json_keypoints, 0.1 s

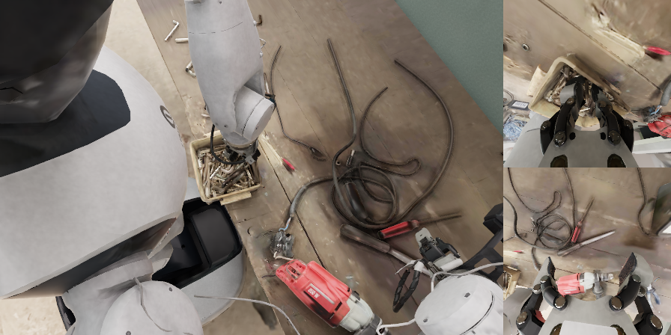R 460 -348 220, 55 14 -82, 26 -97 1, 120. L 249 37 36, 1 4 -100, 54 -84 -3, 12. Camera 145 -233 775, 14 30 -94, 91 -42 0
{"right": {"points": [393.8, -364.8, 318.6, 441.9, -280.2, 219.4, 478.6, -415.5, 220.8]}, "left": {"points": [247.4, 31.9, 155.6, 257.8, 23.8, 35.3, 240.5, 50.5, 36.2]}}

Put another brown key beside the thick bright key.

{"left": {"points": [246.4, 31.9, 155.5, 253.4, 29.8, 35.3, 242.5, 46.5, 36.1]}}
